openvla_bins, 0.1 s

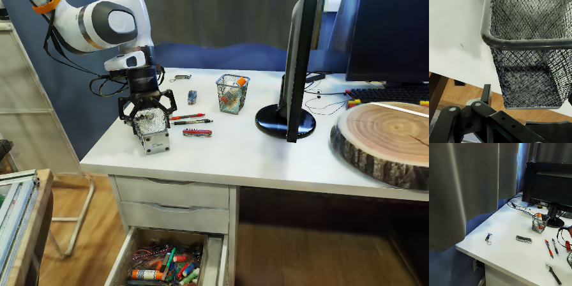R -169 -31 784, 12 95 27, 95 -19 24, 88. Camera 478, -2 -83 -56

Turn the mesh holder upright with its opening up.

129 128 128 128 128 128 255
